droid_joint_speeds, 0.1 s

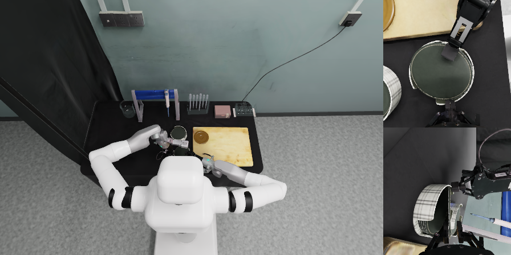R joints 28 55 -75 -111 -46 5 1, 356 -17 68, 51 77 -39, 22 33 92, 15. L joints -65 40 87 -98 -13 47 -54, 367 82 44, -1 -29 -96, -100 5 -1, 0. Camera -153 -29 1329, 49 -1 -87, 2 -100 2

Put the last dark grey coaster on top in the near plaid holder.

[-0.07, 0.24, -0.01, -0.11, 0.01, -0.03, -0.17, 0.78, 0.00, 0.00, 0.00, 0.00, 0.00, 0.00, 0.00, 1.00]
